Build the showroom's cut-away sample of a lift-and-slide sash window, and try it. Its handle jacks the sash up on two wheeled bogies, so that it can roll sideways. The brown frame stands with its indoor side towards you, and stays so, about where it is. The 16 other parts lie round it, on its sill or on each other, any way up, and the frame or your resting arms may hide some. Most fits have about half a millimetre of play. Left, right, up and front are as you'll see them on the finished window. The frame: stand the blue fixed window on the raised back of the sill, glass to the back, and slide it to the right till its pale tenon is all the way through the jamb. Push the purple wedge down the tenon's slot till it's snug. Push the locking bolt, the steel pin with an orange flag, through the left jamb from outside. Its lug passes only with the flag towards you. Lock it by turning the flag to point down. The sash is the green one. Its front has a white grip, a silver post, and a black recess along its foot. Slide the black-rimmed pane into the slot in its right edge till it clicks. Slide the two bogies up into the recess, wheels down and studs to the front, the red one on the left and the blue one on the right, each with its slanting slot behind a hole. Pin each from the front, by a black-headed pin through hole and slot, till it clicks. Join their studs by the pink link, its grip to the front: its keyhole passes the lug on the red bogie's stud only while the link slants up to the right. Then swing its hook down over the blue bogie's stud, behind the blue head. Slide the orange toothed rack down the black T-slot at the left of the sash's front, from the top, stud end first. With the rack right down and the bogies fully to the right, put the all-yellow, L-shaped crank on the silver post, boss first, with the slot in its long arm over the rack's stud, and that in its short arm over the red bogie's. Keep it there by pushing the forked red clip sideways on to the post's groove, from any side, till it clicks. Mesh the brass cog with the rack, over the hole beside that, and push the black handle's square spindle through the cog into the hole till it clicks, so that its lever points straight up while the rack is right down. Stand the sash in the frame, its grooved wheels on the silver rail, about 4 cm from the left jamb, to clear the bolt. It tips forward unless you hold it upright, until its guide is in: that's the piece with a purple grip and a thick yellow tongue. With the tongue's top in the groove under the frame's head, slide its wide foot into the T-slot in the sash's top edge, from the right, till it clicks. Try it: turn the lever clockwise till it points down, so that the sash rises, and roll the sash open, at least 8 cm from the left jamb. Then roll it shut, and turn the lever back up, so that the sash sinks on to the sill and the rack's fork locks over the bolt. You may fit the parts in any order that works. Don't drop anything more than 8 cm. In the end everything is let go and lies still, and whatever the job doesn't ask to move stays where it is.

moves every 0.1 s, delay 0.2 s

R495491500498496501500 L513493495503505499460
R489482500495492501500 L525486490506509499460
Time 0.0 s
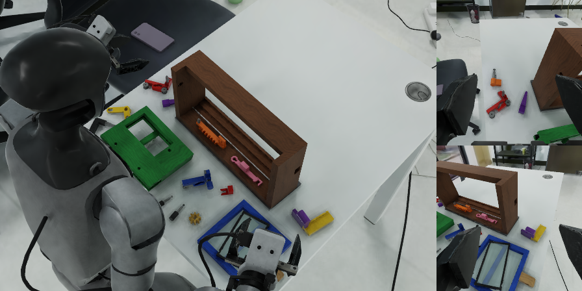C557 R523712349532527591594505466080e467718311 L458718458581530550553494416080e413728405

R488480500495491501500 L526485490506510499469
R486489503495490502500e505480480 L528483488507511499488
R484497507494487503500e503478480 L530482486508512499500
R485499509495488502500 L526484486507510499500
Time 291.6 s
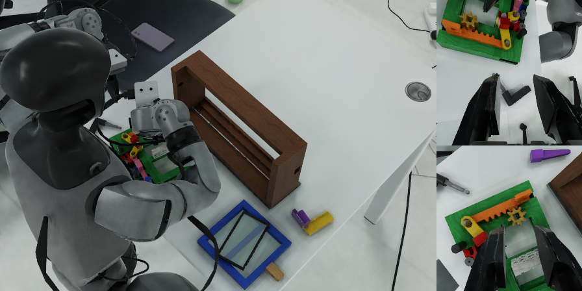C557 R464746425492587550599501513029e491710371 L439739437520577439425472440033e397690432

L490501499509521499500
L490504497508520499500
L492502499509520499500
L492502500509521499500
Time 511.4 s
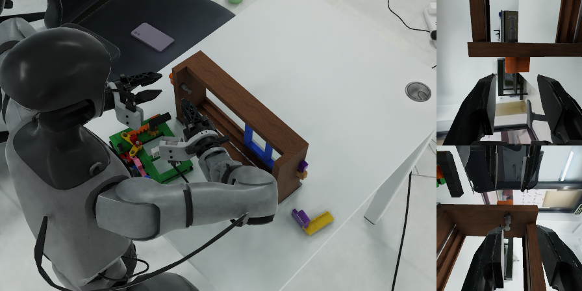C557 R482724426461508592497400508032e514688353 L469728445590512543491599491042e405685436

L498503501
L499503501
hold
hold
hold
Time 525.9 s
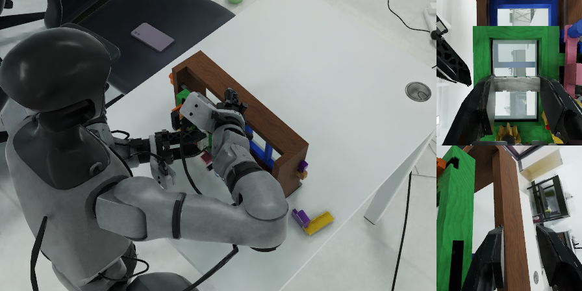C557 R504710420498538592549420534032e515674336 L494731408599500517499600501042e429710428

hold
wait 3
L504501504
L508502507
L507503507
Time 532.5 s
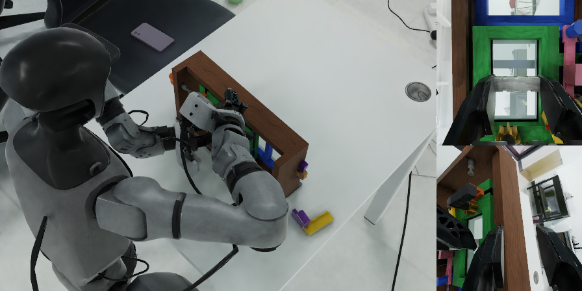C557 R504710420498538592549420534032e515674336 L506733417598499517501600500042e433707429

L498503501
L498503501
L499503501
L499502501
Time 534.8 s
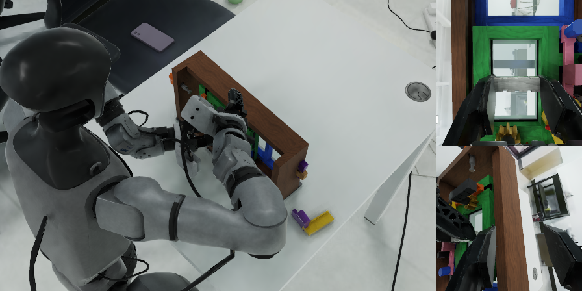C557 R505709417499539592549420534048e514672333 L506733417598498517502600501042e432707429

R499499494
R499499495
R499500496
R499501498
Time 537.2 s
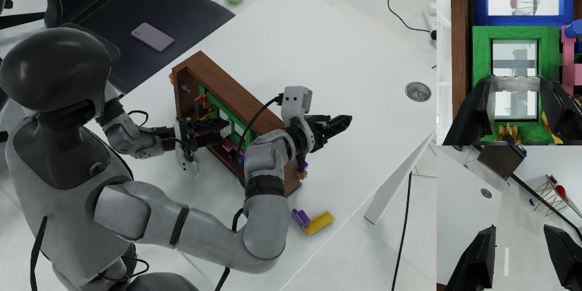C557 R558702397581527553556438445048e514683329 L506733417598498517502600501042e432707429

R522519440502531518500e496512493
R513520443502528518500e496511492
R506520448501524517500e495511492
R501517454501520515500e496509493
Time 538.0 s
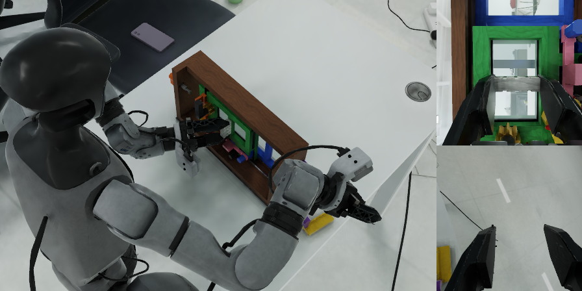C557 R567718358580560495529455415048e511692325 L506733417598498517502600501042e432707429

R498500495501502503500e499500499
R499498499
hold
R500497502
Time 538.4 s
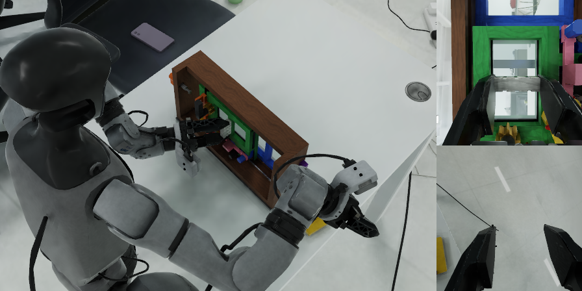C557 R566720353575565490526457413048e510693324 L506733417598498517502600501042e432707429

R500497502
R500497502
R500497502
R500498501
hold
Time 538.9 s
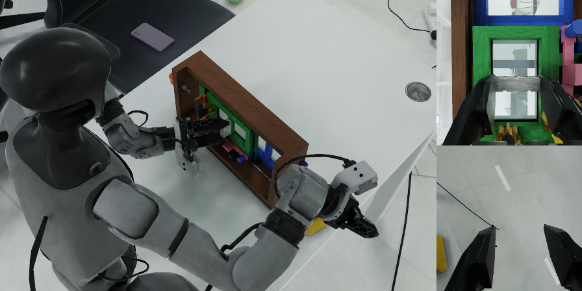C557 R566720353575566491526458413048e510693324 L506733417598498517502600501042e432707429

R493508506502498503500e498506500
R474532520508492513500e493519501
R449555534514487524500e485535501
R431561540519484530500e478543501
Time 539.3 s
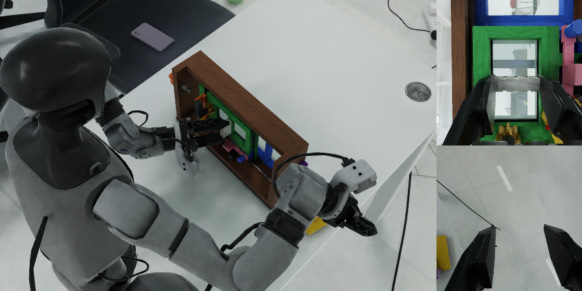C557 R566720354575566492527459413048e510693324 L506733417598498517502600501042e432707429

R431547536521486528500e475540500
R449527524516491520500e479528499
R475510512509496509500e489513499
R490503504503498503500
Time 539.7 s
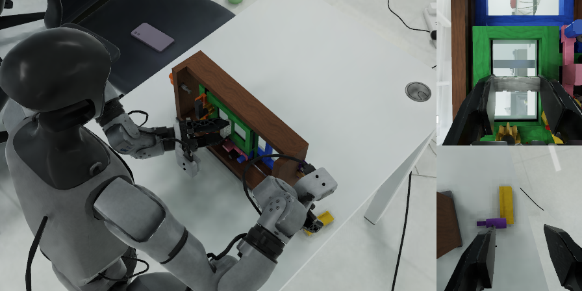C557 R543742368547586521550494413048e503708325 L506733417598498517502600501042e432707429

R495502501
R496503501
R496503501
R496503501
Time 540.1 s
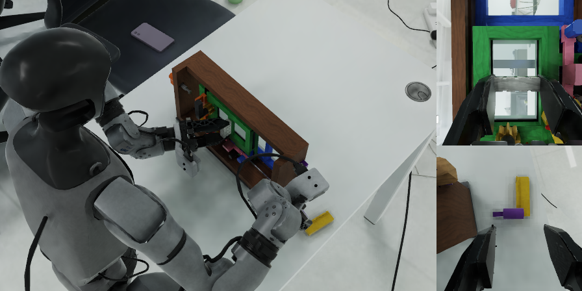C557 R540743370543586526552501414048e501710325 L506733417598498517502600501042e432707429

R496502500
R497502501
R498502501
hold
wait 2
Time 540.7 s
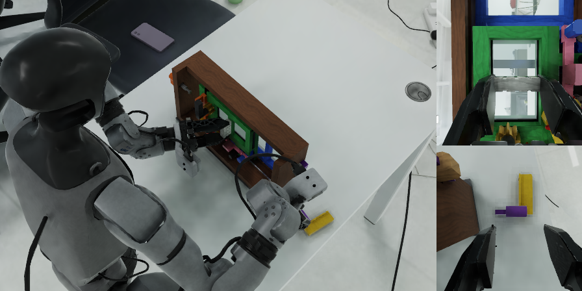C557 R539743370542587527552501415048e500710325 L506733417598498517502600501042e432707429

hold
R504507502
R507513504
R509514503
R508511503
R507509503
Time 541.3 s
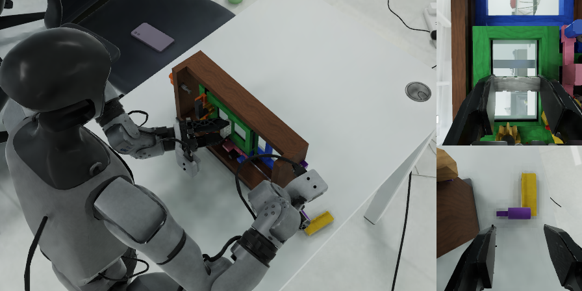C557 R539746371541587528552503415048e500711326 L506733417598498517502600501042e432707429

R506508503
R505506503
R503503502
R503502503
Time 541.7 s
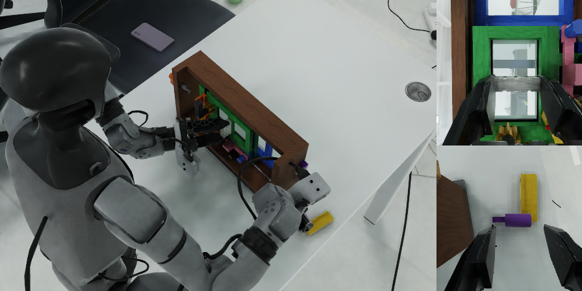C557 R541750372541587527552502415048e500712327 L506733417598498517502600501042e432707429

R503502503
R503503503
R503502502
R503501502
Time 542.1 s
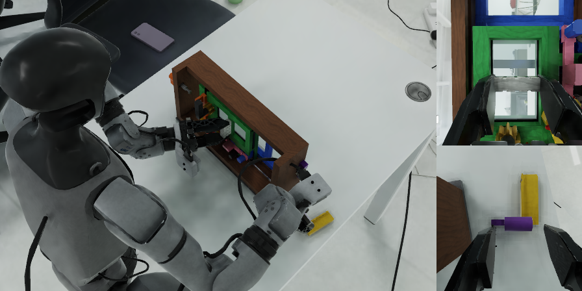C557 R542751372541587527552502415048e500712327 L506733417598498517502600501042e432707429

R503501502
R503500502
R502499502
R502498502501500499460
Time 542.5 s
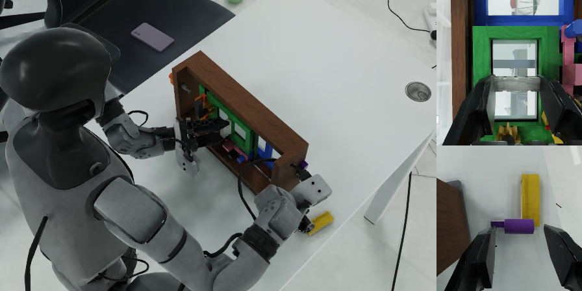C557 R542753372541587527552502415048e500712328 L506733417598498517502600501042e432707429

R501497502501500499460
R501497502501500499466
R501498501500500499473
R501498501500500499473
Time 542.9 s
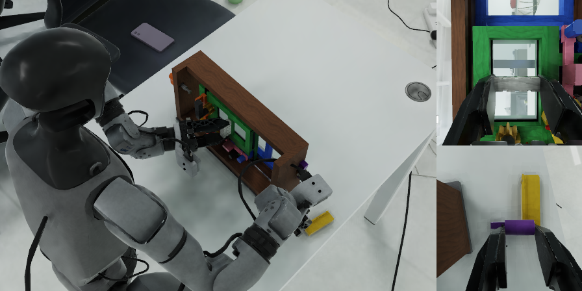C557 R543753373541587527552502415028e500712328 L506733417598498517502600501042e432707429

R501498501500500500473
R501498501
hold
hold
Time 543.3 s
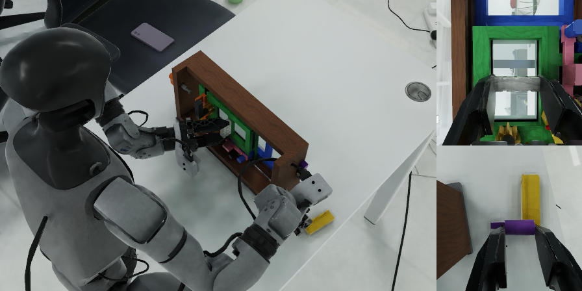C557 R543752373541587527552502415028e500712328 L506733417598498517502600501042e432707429

hold
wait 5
R500495501
R499492501 L499500501
R499490500
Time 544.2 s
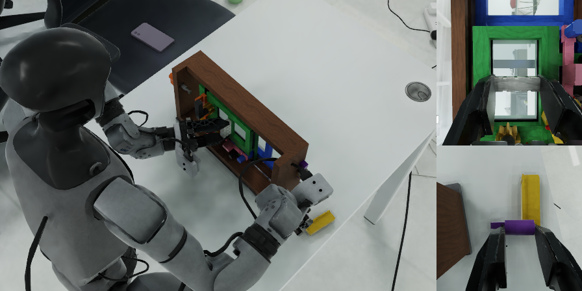C557 R543752372541587527552501415028e501711328 L506733417598498517502600501042e432707429

R499491500
R499492501 L499500501
R499493502
R499494501
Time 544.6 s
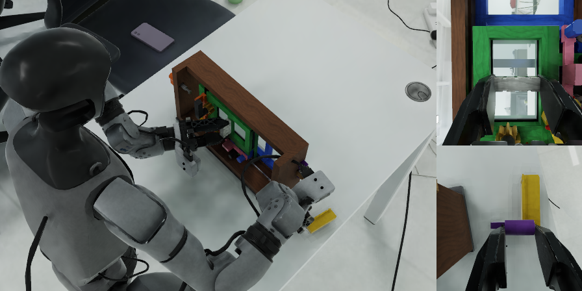C557 R543749372541587526552501414028e501711328 L506733418598498517502600501042e432707429

R499494501 L499499501
R499497501 L499499501
R499498501 L498499502
Re501497496
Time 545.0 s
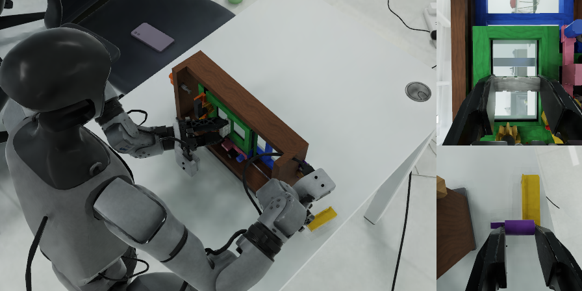C557 R543747372541587526552501414028e502710328 L505734418598499517501600501042e432707429

hold
R498501501
R496503501
R498502500
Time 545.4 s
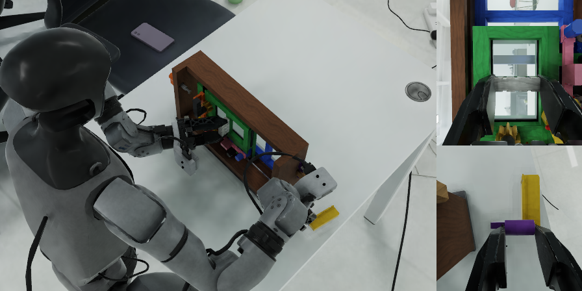C557 R544746372542587527552501414028e503709328 L505734419598499518501600501042e431707430

hold
hold
hold
hold
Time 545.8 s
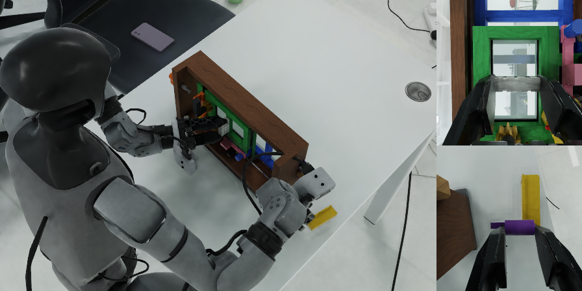C557 R543747373542587527552501415028e502710328 L505734419598499518501600501042e431707430

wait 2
R497498497
R494496495
R491492492
R490488490
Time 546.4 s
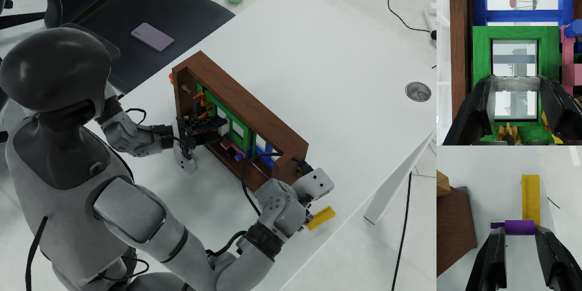C557 R542747372541587527552502415028e502710327 L505734419598499518501600501042e431707430

R498489492499500495490
R507491495497500492490
R515493495495501489490
R518494494494502488490
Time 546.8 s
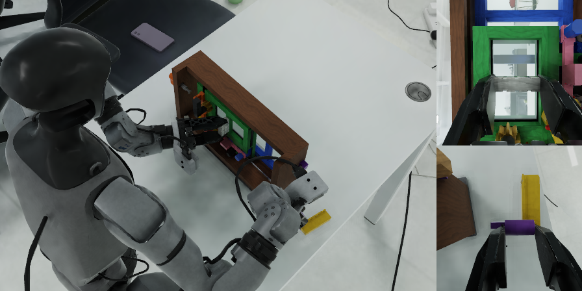C557 R539744369542587526553500415028e500710324 L505734419598499518501600501042e431707430

R519492495494501487490
R519491496494501486490
R521488496494501485490
R521487496494501484490
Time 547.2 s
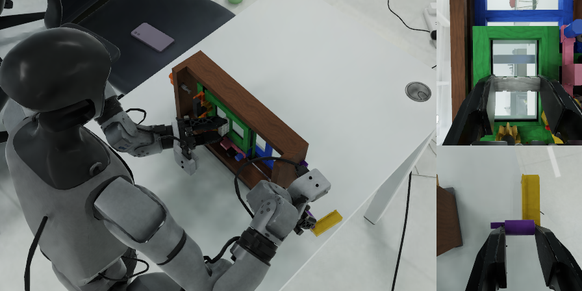C557 R544743367553582520551488415028e501710324 L505734419598499518501600501042e431707430

R523483497493500482490
R523480498493499480490
R524476499494499478490
R524474500494499477490
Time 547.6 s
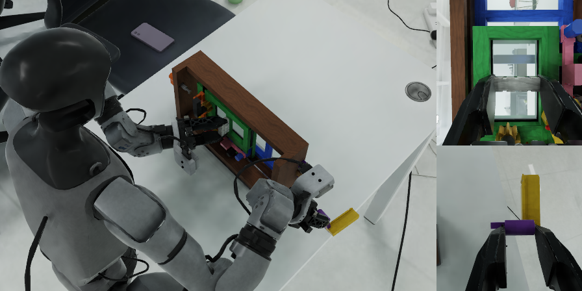C557 R551739366567573514548472417028e502709324 L505734419598499518501600501042e431707430

R523470502495498476490
R521467504495497475490
R518465507495496475490
R516464509496495475490
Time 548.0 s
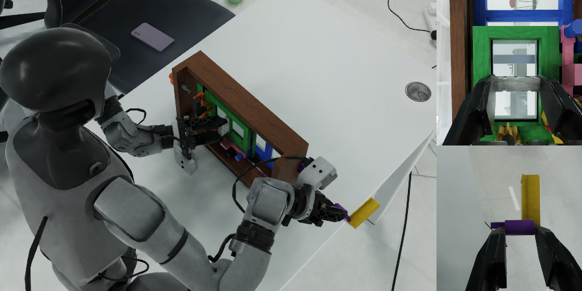C557 R558731366583555511541454421028e503707324 L505734419598499518501600501042e431707430

R513462510496494476490
R511460511497493475490
R507460514497493476490
R504459515498492475490
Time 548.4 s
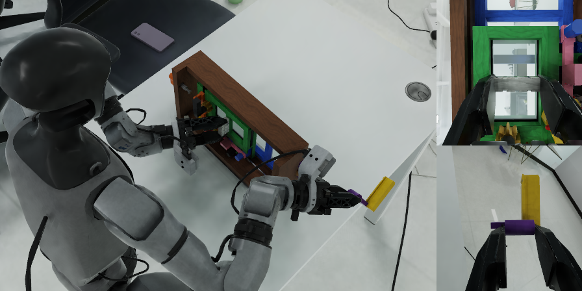C557 R563720369593533515533439428028e505704323 L505734419598499518501600501042e431707430

R500460517498491476490
R497460517498491476490
R493460519498490477490
R490460519498489476490
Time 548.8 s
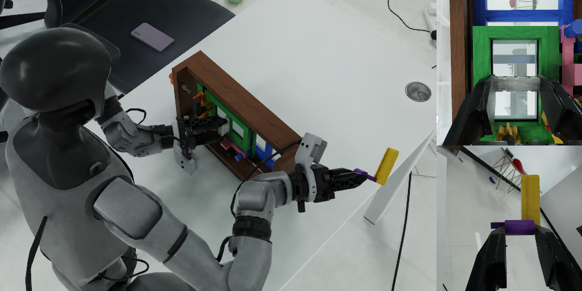C557 R564709374597509524523429434028e506700322 L505734419598499518501600501042e431707430

R486462520498489477490
R483464521499488477490
R489474513500492484490
R495483505500497491490
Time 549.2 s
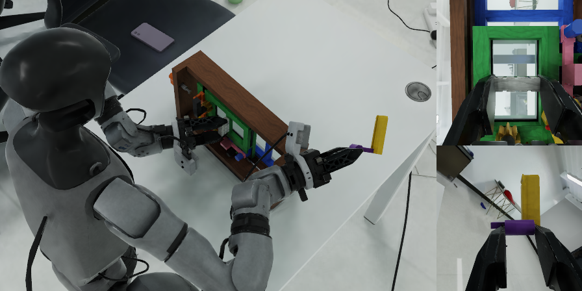C557 R561698381592488538514421440028e507697322 L505734419598499518501600501042e431707430

R499489501501500495490
R501491500501501496490
R502491499501501496490
R502491499501501496490
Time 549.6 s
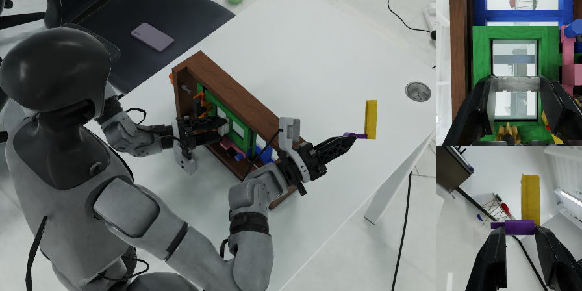C557 R558695384588482543512419442028e508696322 L505734419598499518501600501042e431707430

R502493499501501497490
R502494499
R501496499
R500498499
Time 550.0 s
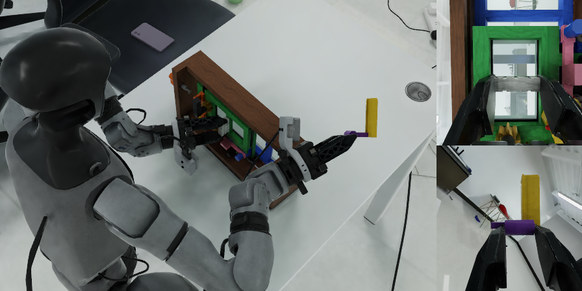C557 R559693384588479543509419442028e508696322 L505734419598499518501600501042e431707430

hold
hold
hold
R491492508499495494490
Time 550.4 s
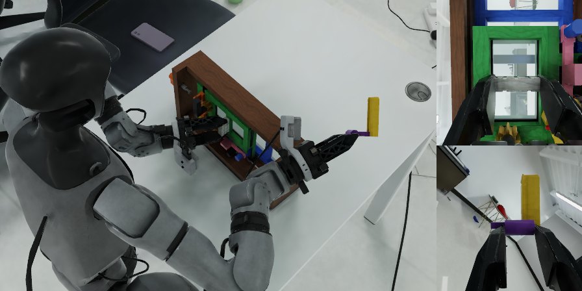C557 R559692384588478542508420441028e508695322 L505734419598499518501600501042e431707430

R482483515498490487490
R472482521496486483490
R468486522495484484490
R464494522494483485490
R461498522494482486490
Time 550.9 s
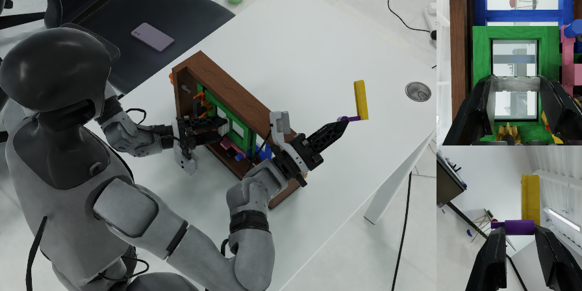C557 R553686388579467552502417444028e509694322 L505734419598499518501600501042e431707430

R473502515495488492490
R472504513495488492490
R467505513494486491490
R472504511495488493490
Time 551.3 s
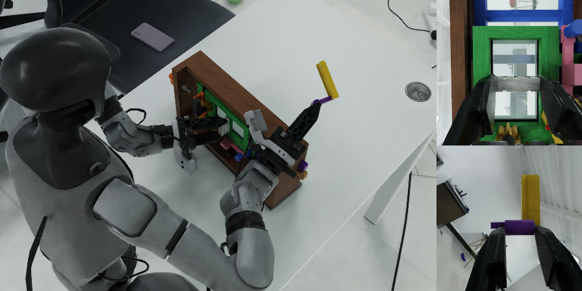C557 R543684395563460566498414449028e509692321 L505734419598499518501600501042e431707430

R469507510495487494490
R465509510495485493490
R469509508495487494490
R473518505494489499490
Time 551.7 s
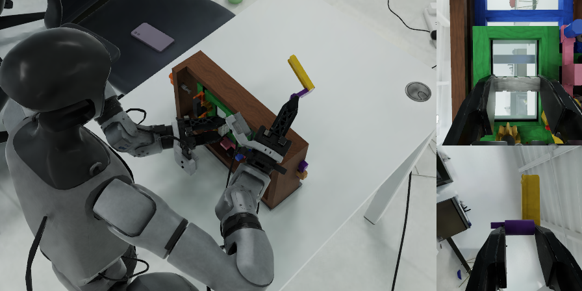C557 R533685399548458577497412453028e509691321 L505734419598499518501600501042e431707430

R473528503493490504490
R472534501493489507490
R470536499493489509490
R469535497493489510490
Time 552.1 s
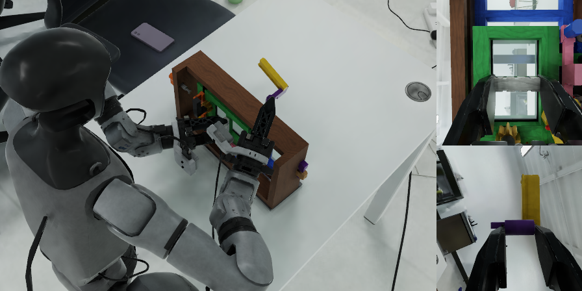C557 R523690401536462585501409458028e509691320 L505734419598499518501600501042e431707430

R471532497493490510490
R471530496493491511490
R470531494493491511490
R473535491491492510490
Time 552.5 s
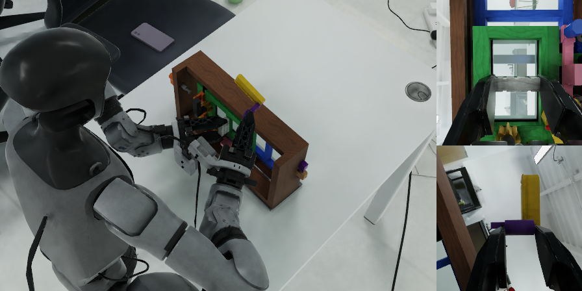C557 R514700401529470591514407465028e507694319 L505734419598499518501600501042e431707430

R478539489489493509490
R493541485487497505490
R505542483485501502490
R508534485488502501490
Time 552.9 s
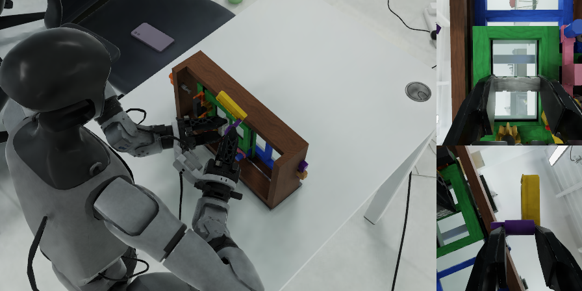C557 R506711399524481595525406475028e506695317 L505734419598499518501600501042e431707430

R513531484488504499490
R517530482488505498490
R517527483488505498490
R514523484490505499490
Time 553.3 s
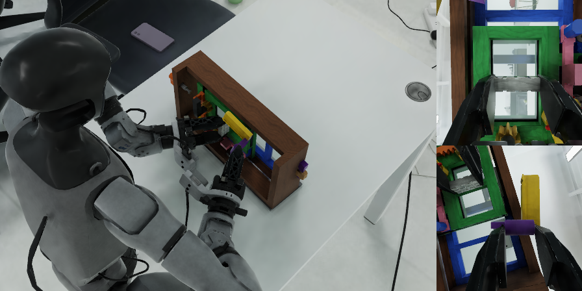C557 R510720394527492596522403486028e505694316 L505734419598499518501600501042e431707430

R512521485491504500490
R511520485491504500490
R509517487492503500490
R507515488493503501490
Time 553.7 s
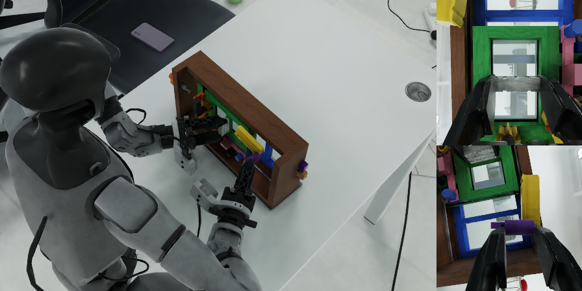C557 R516725390530499595516401494028e505692314 L505734419598499518501600501042e431707430

R505514490495503502490
R503513494496502503490
R501511498496502503490
R500509501497501503490
